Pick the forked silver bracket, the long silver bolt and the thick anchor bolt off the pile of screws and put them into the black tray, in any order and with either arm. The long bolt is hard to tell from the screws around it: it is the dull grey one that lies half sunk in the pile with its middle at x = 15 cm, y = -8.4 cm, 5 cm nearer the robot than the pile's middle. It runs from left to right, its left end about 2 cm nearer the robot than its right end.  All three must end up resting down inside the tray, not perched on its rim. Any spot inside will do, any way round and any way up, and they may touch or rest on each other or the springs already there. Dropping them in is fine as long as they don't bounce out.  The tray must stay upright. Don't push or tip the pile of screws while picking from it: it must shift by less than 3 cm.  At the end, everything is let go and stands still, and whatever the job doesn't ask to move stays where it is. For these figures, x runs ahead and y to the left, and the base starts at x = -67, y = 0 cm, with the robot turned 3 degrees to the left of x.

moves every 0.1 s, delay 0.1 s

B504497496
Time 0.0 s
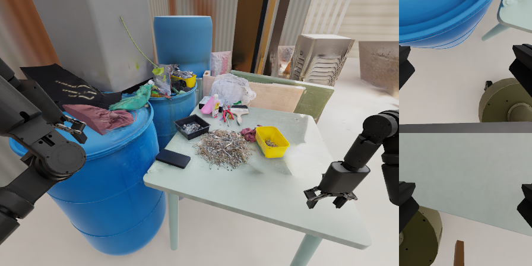C535 R607645335503600502600497500079e630609293 L402584350501595530600500497079e432562311 E500536

R501501499 B507493492
R501501499 B511490488
B513488487
B514487485
B514487485
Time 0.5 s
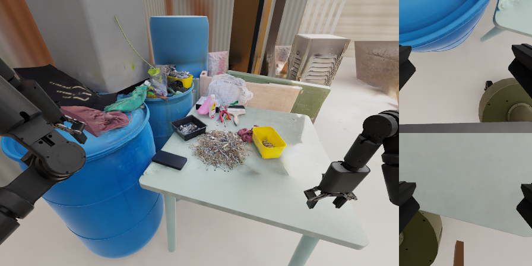C535 R612644336503600502600497498079e634608294 L407583354501595530600500496078e436561313 E500536

B515487485
B515487485
B515487485
B514487485
B514487485
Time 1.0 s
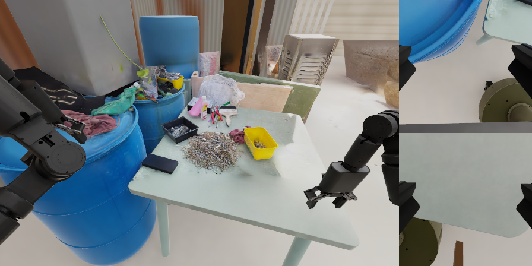C535 R613646336503600502600497499079e636610294 L408585353501595530600500496078e438563312 E500536

B514487485
B514487485
B514487485
B514487485
B514487485
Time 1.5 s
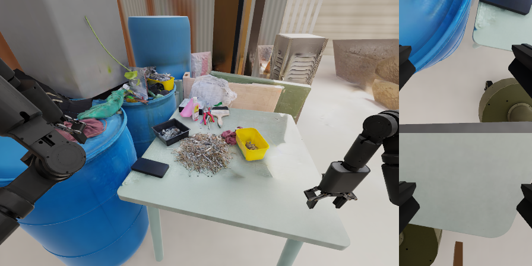C536 R609642331503600502600497498079e631606289 L404581349501595530600500496078e433559309 E500536

B515487484
B515487484
B515487485
B514487485
B514487485
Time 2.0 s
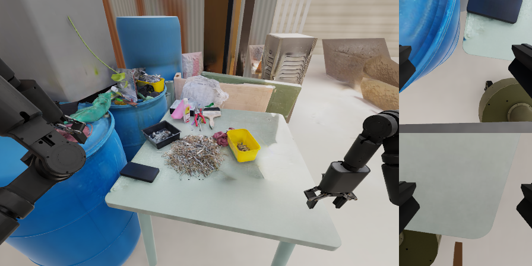C536 R608644337503600502600497499079e631608294 L404583353501595530600500496078e433561313 E500536

B514487485
B514487485
B515487485
B515487485
B515487485
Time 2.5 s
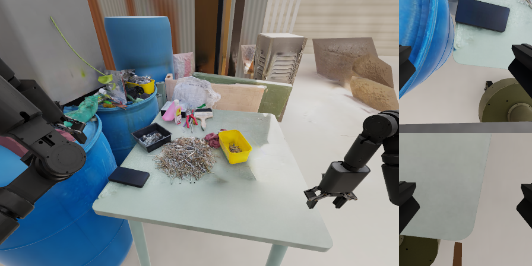C535 R608643338503600502600497499079e631606296 L403581354501595530600500497078e433559313 E500536

B514487485
B514487484
B514487484
B514488485
B515488485
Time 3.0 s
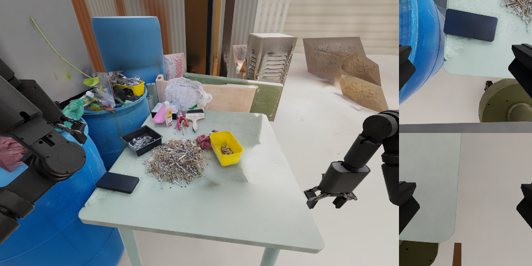C535 R612639340503600502600497498079e634603298 L407578358501595530600500495078e436556317 E500536

B514488485
B514487485
B514487485
B515487485
B515487484
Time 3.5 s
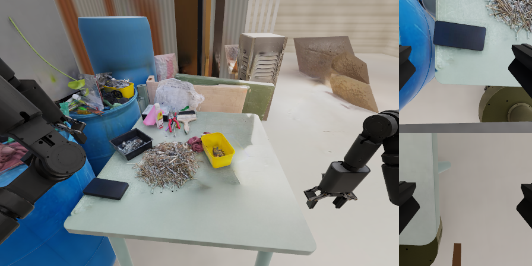C536 R610644336503600502600497499079e633607294 L406583353501595530600500496078e435560313 E500536

B515487484
B514487485
B514487485
B514487485
B515487485
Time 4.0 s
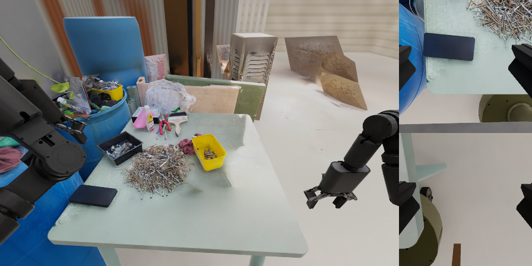C535 R607644331503600502600497499079e630607289 L402583348501595530600500496078e431560308 E500536

B515487485
B515487485
B514488485
B514488485
B514488485
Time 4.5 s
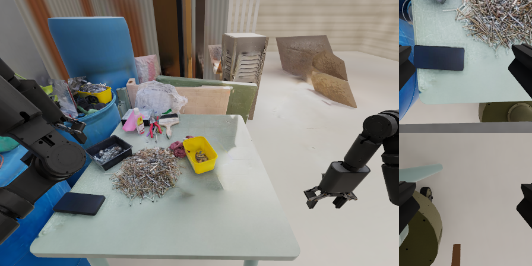C536 R607647340503600502600497498079e630611298 L403586359501595530600500495078e432564318 E500536

B514487485
B515487485
B515487485
B515487485
B514487484
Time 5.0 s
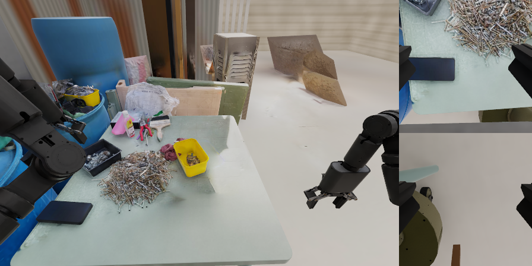C535 R612642338503600502600497499079e635605295 L407581355501595530600500496078e436558314 E500536

B514488485
B514488484
B514488485
B515487485
B515487484
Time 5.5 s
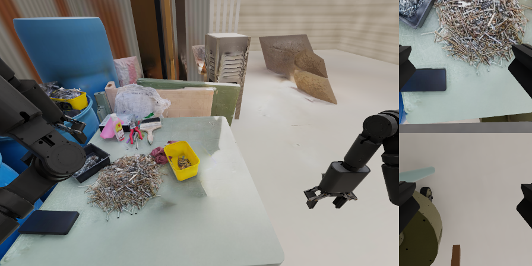C535 R611642338503600502600497499079e634605296 L406581354501595530600500497078e436558314 E500536

B515487484
B515487484
B511491489
B507494493
hold
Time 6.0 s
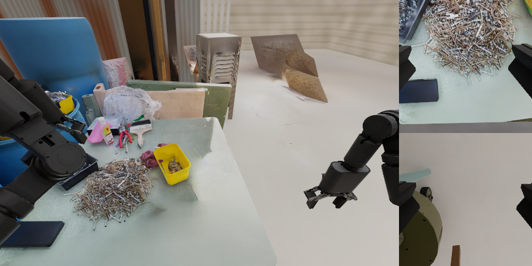C535 R609642338503600502600497499079e632606295 L405581354501595530600500496078e433559313 E500536

hold
hold
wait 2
L500504502499502501500e499504500
L499517508497508504500e495515501
L500534513495515507500e491529502
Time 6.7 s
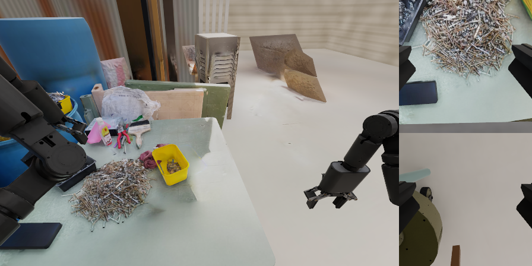C536 R608638336503600502600497499079e630602294 L403582354500596527599504488078e430561311 E500536

L502550514492521508500e488540500
L505563512489525507500e485546497
L508573506487526505500e484550494
L510575499487526502500e484549490
L511571492488523500500e486544488
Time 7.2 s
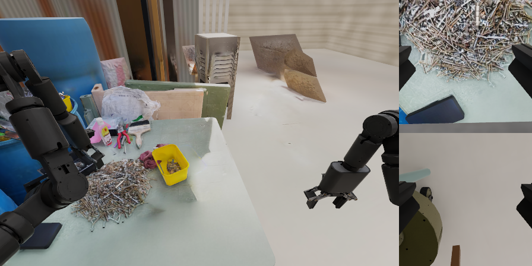C536 R608638336503600502600497499079e630602294 L406613358498600510584507447078e425579310 E500536

L510555489491517499500e490533488
L506534491494510499500e494520492
L502513496497503500500e497507497
L501502499
hold
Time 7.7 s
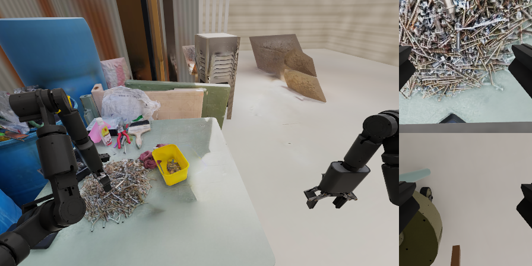C536 R608638336503600502600497499079e630602294 L409630354500600499574500433078e420593305 E500536

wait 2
L499515502e498509496
L498542505e495525487
L498547503e494527485
L499524500e497514492
L500505500
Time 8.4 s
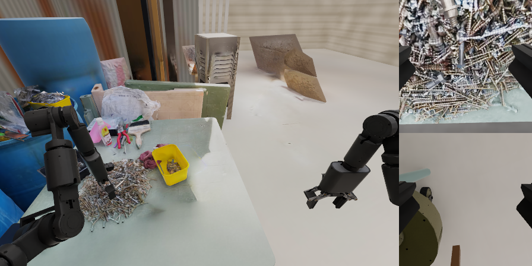C536 R608638336503600502600497499079e630602294 L409644355500600499574500433078e419599302 E500536

hold
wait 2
L500501500500500500460
L499502499500501500460
L499502499500501500460
L500502500500500500477
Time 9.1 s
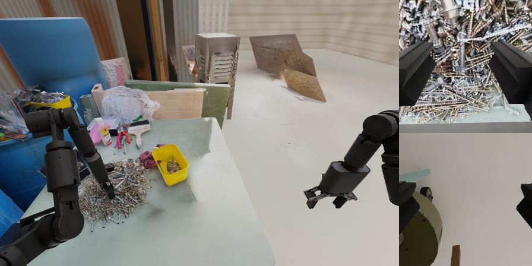C536 R608638336503600502600497499079e630602294 L409644356500600500574500432027e419600301 E500536

L500502500
L499502500
L499502500
hold
L500502500
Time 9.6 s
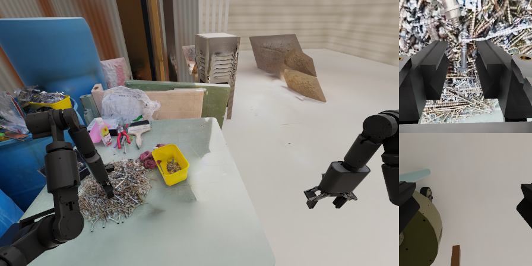C536 R608638336503600502600497499079e630602294 L408645356500600500574500432025e419600301 E500536

L500503500
L500503500
hold
L500501499
L500502500
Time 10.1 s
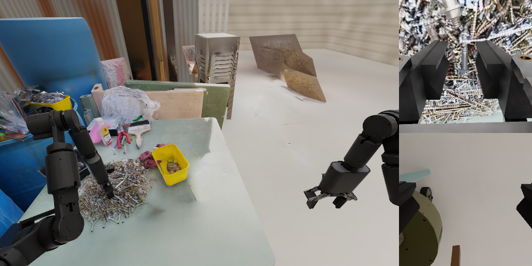C536 R608638336503600502600497499079e630602294 L408646356499600500574500432025e419600301 E500536

L500503500
hold
L500501500
L500500500
hold
L500499500
L500499500
L499499499
L500499499500500500492
L500499500500500500492
L500500500500500500476
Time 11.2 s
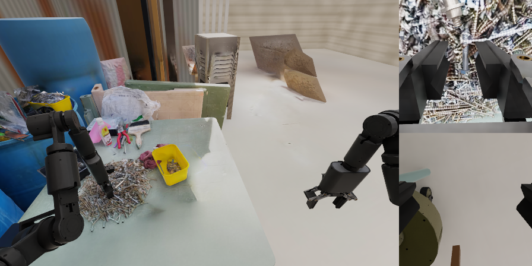C536 R608638336503600502600497499079e630602294 L408646356500600500573500432016e419601301 E500536

L500500500500500500483
L500500500500500500493
L500500500500500500493
L500500500500500500493
L500493500
L500486500
L497477501
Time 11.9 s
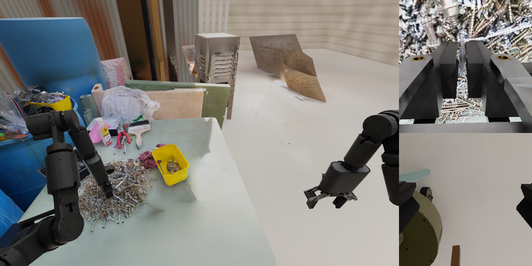C536 R608638336503600502600497499079e630602294 L408643356500600500574500432007e417597303 E500536

L494470503
L488467507
L483466511
L489480507
L497494502
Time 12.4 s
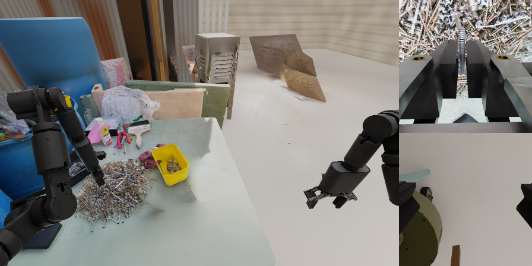C536 R608638336503600502600497499079e631602294 L402629360499600501574501433007e414590308 E500536

hold
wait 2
L492501505501499501493e496499501
L473503519504494502493e487496503
L449504534507489504493e477492506
L430504544510486505493e468489507
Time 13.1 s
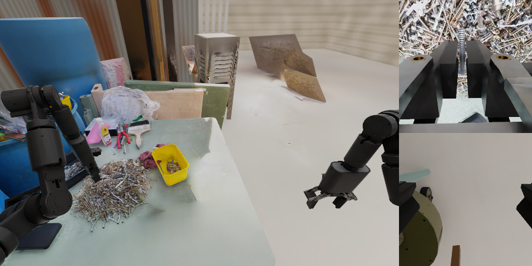C536 R608638336503600502600497499079e631602294 L391631367496600505579506439007e408587310 E500536

L418503547512484505493e462487506
L417500544512485505493e462486504
L423499536511486504493e465486502
L438497527510489503493e472489500
L462497515506493502493e483494499
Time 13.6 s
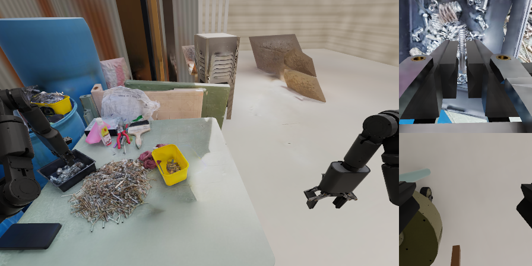C536 R608638336503600502600497499079e630602294 L351632387484596523591523465007e392582312 E500536

L485498505502497501493e493497500
L497499501
hold
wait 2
L500506500
L500512500
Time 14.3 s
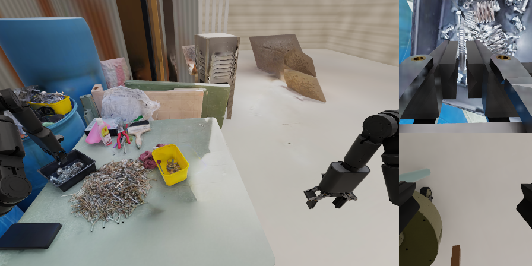C536 R608638336503600502600497499079e631602294 L347631389483595525591525468007e389581311 E500536

L500514500
L500514500
L500514500
L500511500
L500508500
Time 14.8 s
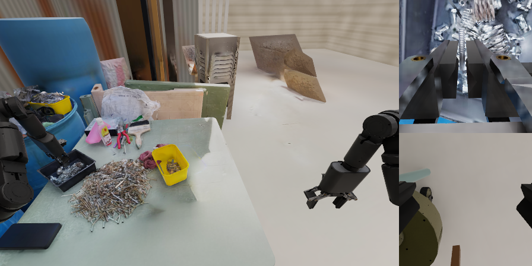C536 R608638336503600502600497499079e631602294 L347638389483595525591525468007e389585310 E500536

L500508500
L500505500500500500532
L500502500500500500532
L500500500500500500527
L500499500500500500508
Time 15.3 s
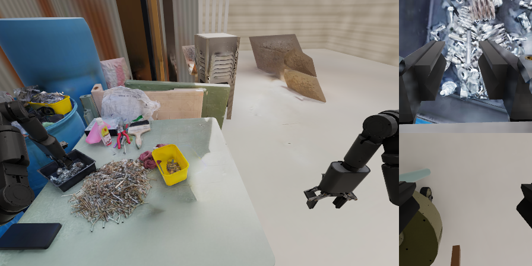C536 R608638336503600502600497499079e631602294 L347640389483595525591525468037e389585310 E500536

hold
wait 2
L503489498
L506478497
L510464496
L513454494
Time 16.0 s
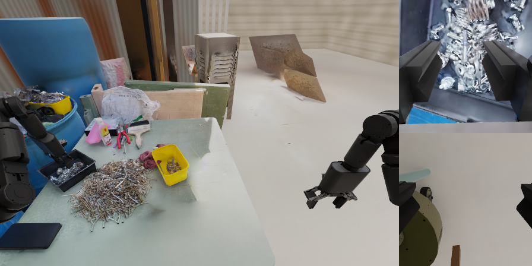C536 R608638336503600502600497499079e631602294 L350632388483596524592524468037e390584311 E500536

L508471497
L502492500
hold
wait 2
L520506498498501498500e508503500
L568520489493505494500e528511499
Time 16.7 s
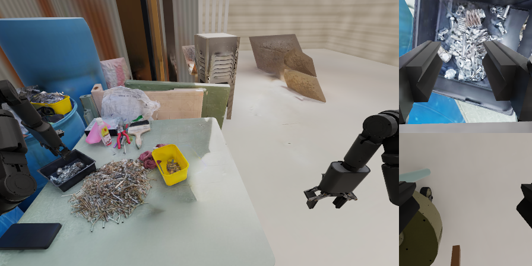C536 R607638336503600502600497499079e630602294 L359626386486596523592522466037e399582311 E500536

L616532475487509492500e549519495
L636535459484510491500e559521490
L624528451484510492500e556519486
L580516463489507495500e537511489
L533506484496503498500e515505495
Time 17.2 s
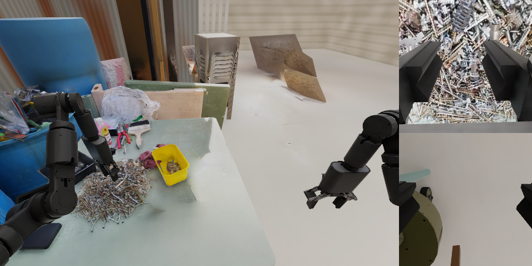C536 R608638335503600502600497499079e631602294 L414639368500600501587500450037e416588309 E500536

L506501497
hold
hold
hold
L500505500500500500493
L499511500500500500493
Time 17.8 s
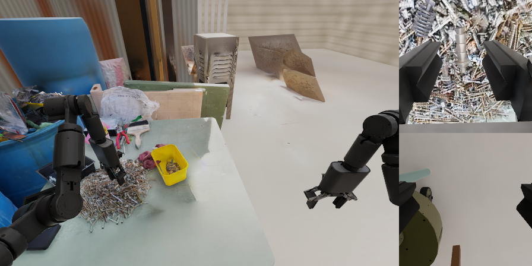C536 R608638336503600502600497499079e630602294 L414641367500600500587500450033e419590307 E500536

L499511500500499500495
L500510500
L500507500
L500504500
L500503500
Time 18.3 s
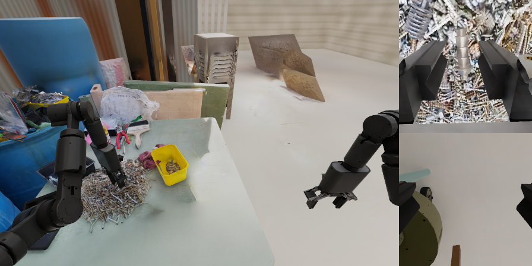C536 R608638336503600502600497499079e630602294 L414645367500600500587500451029e419592306 E500536

L500503500
L500502500500500500470
L500500500500500500470
L500500500500500500482
L500500500500500500488
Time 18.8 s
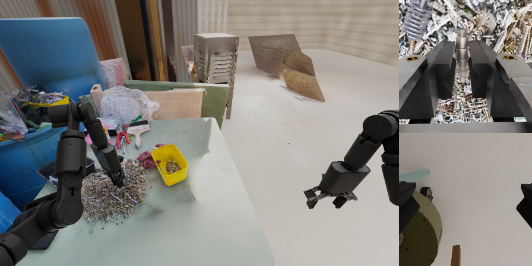C536 R608638336503600502600497499079e630602294 L414646367500600500587500451011e419592306 E500536

L500499500500500500488
L500500500500500500488
L500493500
L500485500
L497477501
L494470503
L487466506
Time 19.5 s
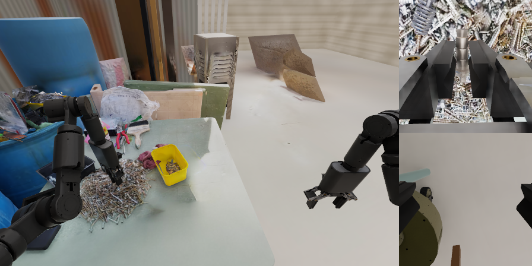C536 R608638336503600502600497499079e630602294 L412636368500600500587500451011e417587309 E500536

L481466507
L488480504
L498495501
hold
hold
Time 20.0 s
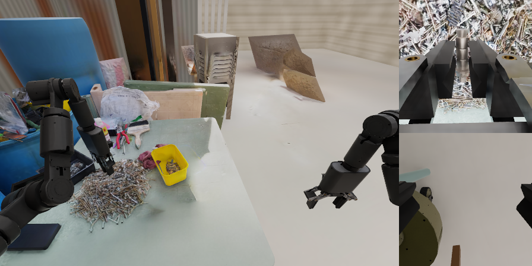C536 R608638336503600502600497499079e631602294 L408628370500600501588501452012e411580312 E500536

hold
L488501506501502501490e494499501
L456503518504505503490e477497504
L418505529506508506490e458495505
L393504530507510508490e446492504
L387502523507510509490e444492500
L404500513505508508490e453493497
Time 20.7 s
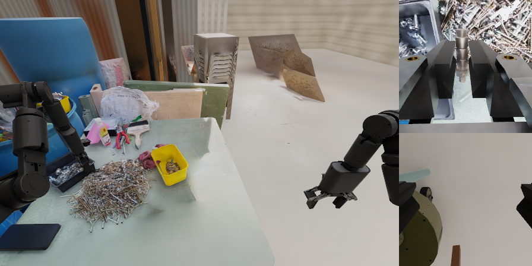C536 R608638336503600502600497499079e630602294 L360631382488599512576517437011e395578313 E500536

L436499505503505505490e469494497
L474499502501501502490e488498498
L495500500
hold
hold
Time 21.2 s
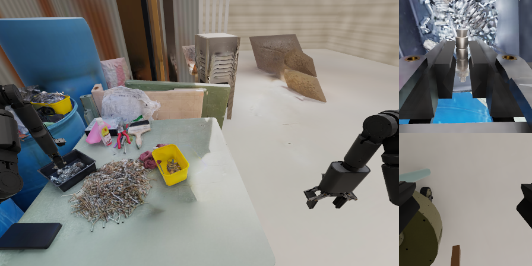C536 R608638336503600502600497499079e631602294 L349631382485598513573520435011e385577312 E500536

hold
L500506501
L500512500
L500512500
L500513500
L500513500
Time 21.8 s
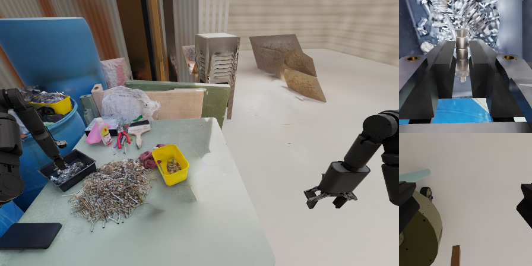C536 R608638336503600502600497499079e631602294 L349635383485598514573520435011e385579312 E500536

L501509500
L501507500
L500507500
L500505500500500500527
L500502500500500500527
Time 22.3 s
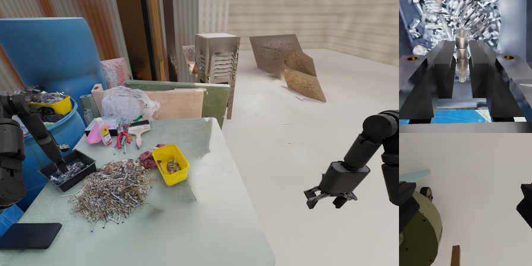C536 R608638336503600502600497499079e631602294 L349640383485598514573520435023e385582311 E500536

L500500500501500500524
L500500500500500500506
hold
hold
hold
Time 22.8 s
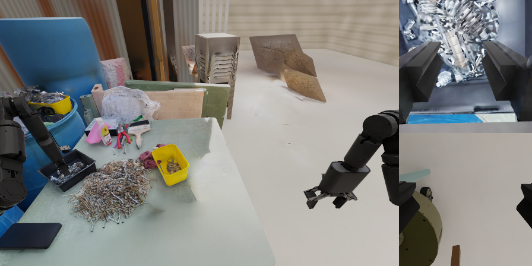C536 R608638336503600502600497499079e631602294 L350641382485598513573520435037e386581311 E500536

L503488499
L506477498
L510464497
L513454495
L509470498
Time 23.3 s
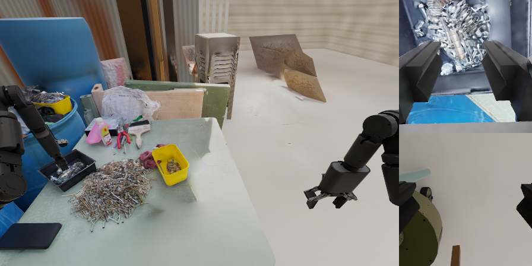C536 R608638336503600502600497499079e631602294 L353626381485598513574520435037e387578312 E500536

L503492500
hold
hold
L505503500499503500500e503502500
L518509501497511499500e509502501
L536516502495520498500e517501502
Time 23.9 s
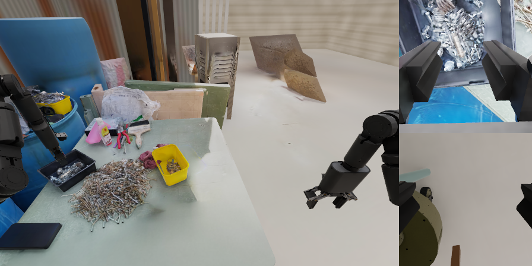C536 R608638336503600502600497499079e631602294 L360626382488598513565518426037e392575314 E500536

L550521501493527497500e524500502
L558524499491531496500e527498502
L559523497492531496500e526497502
L557521495493530496500e525499500
L546516494494524497500e520499500
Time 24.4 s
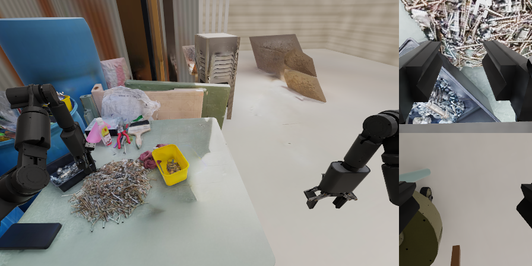C536 R608638336503600502600497499079e631602294 L389638380499600502516502401037e402575314 E500536

L528509495497514498500e512499500
L511503498499505499500e506501499
L502501500
hold
hold
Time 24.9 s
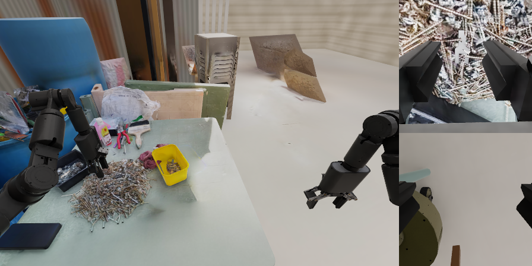C536 R608638336503600502600497499079e630602294 L394640379500600500507500400037e406575314 E500536

hold
L498505500500501500495
L495511500500501500495
L495510500
L497508500
L499508500
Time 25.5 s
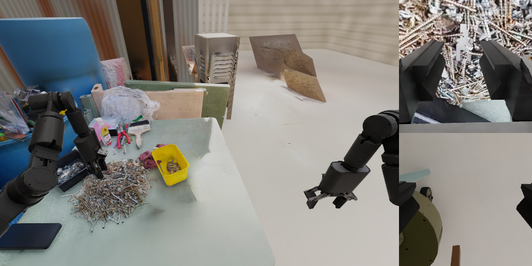C536 R608638336503600502600497499079e630602294 L392643380500600500507500400032e405576314 E500536

L500507500
L500505500
L500504500
L500504500
L500502500500500500467
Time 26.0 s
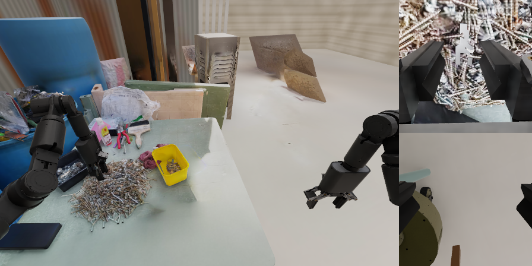C536 R608638336503600502600497499079e630602294 L392646380500600500506500400032e405578314 E500536

L500500500500500500467
L500500500500500500480
L500500500500500500488
L500500500500500500488
L500500500500500500488
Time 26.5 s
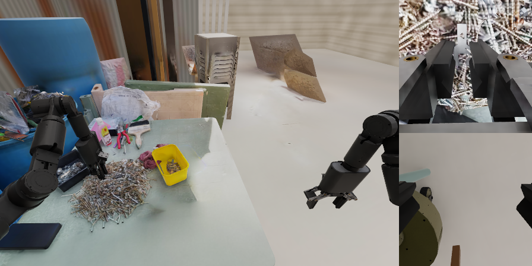C536 R608638336503600502600497499079e630602294 L392646380500600500506500400012e405577314 E500536

L500492500
L500486500
L498477501
L494469502
L487467503
L480466504
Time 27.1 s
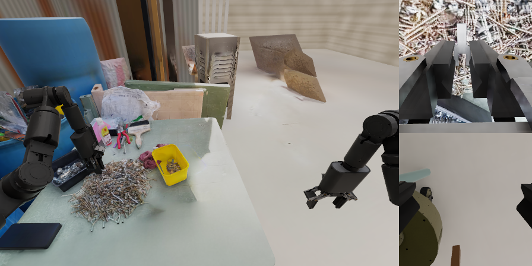C536 R608638336503600502600497499079e630602294 L389634380500600500506500400012e403571315 E500536

L487480503
L496494501
hold
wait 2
L466504512506494502490e487505499
L398507529516483508490e464516494
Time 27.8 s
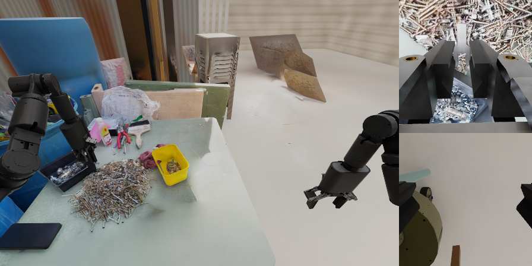C536 R608638335503600502600497499079e630602294 L381629384499600504509504401013e397566316 E500536

L380505525517481511490e459516492
L438502507508491506490e480509495
L489500500
hold
hold
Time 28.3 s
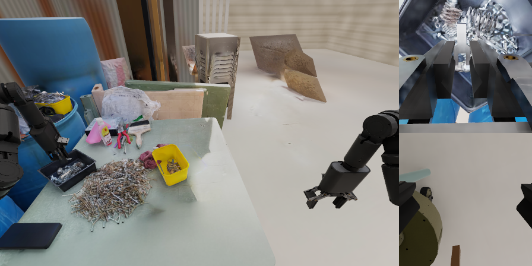C536 R608638336503600502600497499079e631602294 L350630389487598518525521405013e387571314 E500536

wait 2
L498506500
L497511500
L496513500
L498508500
L498508499
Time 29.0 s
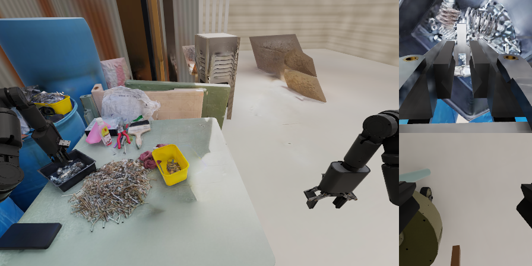C536 R608638336503600502600497499079e630602294 L350635389487598518524520405013e387573313 E500536

L497512500
L497512500
L498509499
L499508500
L500505500499500500526
